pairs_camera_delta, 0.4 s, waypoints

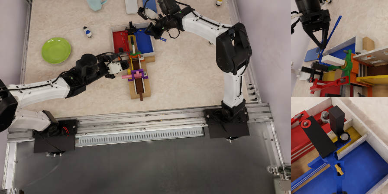R 8 -316 939, -65 1 76, 44 -81 39, 7. L -108 -167 844, 67 -51 53, 28 84 46, 37. Camera 912, 0 -28 -96

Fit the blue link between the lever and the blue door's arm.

R: position x=+0 y=+1 z=-1 rotation rx=-0.8 ry=+3.9 rz=+7.4 grip=-7 | L: grip=+1
